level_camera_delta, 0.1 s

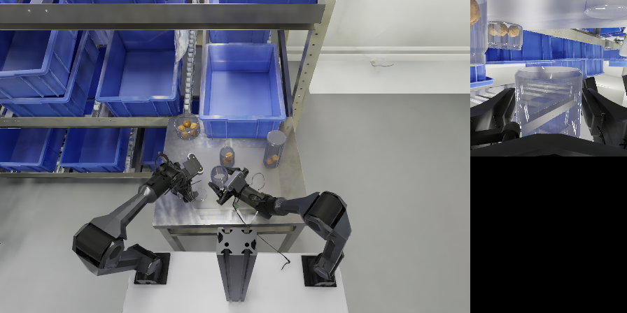R -57 889 486, -76 20 61, -61 8 -79, 64. L -181 894 462, 5 93 37, -56 -28 78, 78. Camera 1004, 0 84 55, 100 0 0

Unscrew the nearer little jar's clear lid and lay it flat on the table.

R492556477490497504485 L499496502501500500501
